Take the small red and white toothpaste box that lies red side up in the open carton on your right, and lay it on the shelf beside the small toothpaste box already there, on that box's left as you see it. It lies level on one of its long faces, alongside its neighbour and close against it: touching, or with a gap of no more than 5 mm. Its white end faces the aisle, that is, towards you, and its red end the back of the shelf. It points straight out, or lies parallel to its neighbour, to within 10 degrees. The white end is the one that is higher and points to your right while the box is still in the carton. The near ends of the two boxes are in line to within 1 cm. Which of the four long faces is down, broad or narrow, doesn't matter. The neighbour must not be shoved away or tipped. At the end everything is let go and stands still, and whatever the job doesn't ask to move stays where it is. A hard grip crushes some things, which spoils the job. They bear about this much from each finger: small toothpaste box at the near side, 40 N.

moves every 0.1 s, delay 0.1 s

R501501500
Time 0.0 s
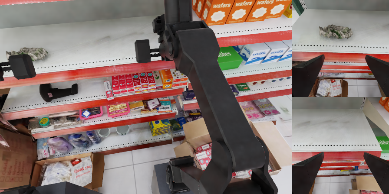C554 R513582357490562578599501513085 L397584340489563577599499515086

R504502501500500498500
R508505502499500496500
R512506503499500494500
R516510504498499492500
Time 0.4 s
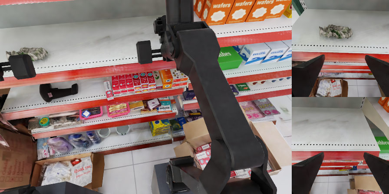C554 R515583357491563577599498513085 L397584340489563577599499515086

R520513504498499490500
R524515505497499488500
R527517504496499487500
R530518503495498486500
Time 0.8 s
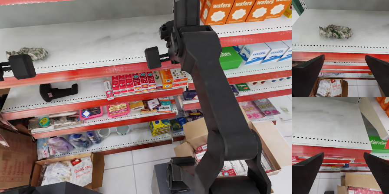C554 R523589359500567574598484515085 L397584340489563577599499515086

R534521501494497485500
R537523499493497484500
R539524497492496484500
R540525495491496484500
